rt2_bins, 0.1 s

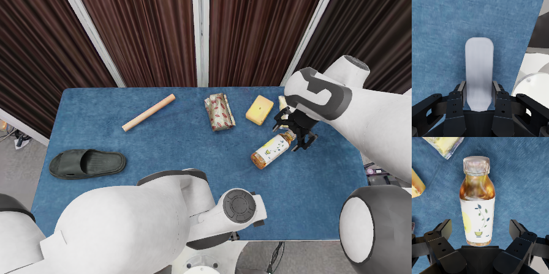R 540 -253 98, -25 28 -93, -76 -65 0, 82. L 271 -69 37, 0 0 -100, -96 -28 0, 35. Camera 199 -8 883, 39 3 -92, 6 -100 -1

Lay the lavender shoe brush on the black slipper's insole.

0 128 128 128 128 128 128 9 128 130 138 128 129 128 255
